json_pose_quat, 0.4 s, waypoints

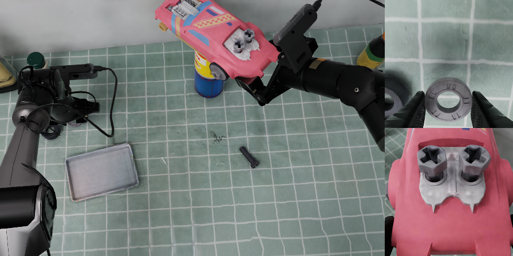R 440 -109 249, 55 52 -65, 69 -73 0, 93. L 443 287 42, 5 0 -100, -4 -100 0, 36. Camera 91 49 953, 32 -3 -95, -10 -100 0
{"right": {"position": [0.440, -0.109, 0.249], "rotation": [0.154, -0.844, -0.335, -0.389], "gripper": 0.093}, "left": {"position": [0.443, 0.287, 0.042], "rotation": [0.002, -0.999, 0.018, -0.027], "gripper": 0.036}}

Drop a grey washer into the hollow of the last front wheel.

{"right": {"position": [0.441, -0.109, 0.249], "gripper": 0.082}, "left": {"position": [0.395, 0.340, 0.055], "rotation": [0.004, -0.998, -0.054, -0.028], "gripper": 0.031}}
